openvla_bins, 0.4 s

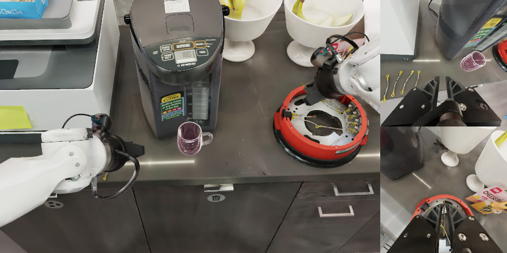R 291 -97 949, -22 3 98, 74 -65 18, 0. L -143 58 889, 27 0 96, 96 -9 -27, 13. Camera 869, 0 -57 -82

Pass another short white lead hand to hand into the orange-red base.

153 125 147 147 140 99 0 98 144 147 129 111 151 38
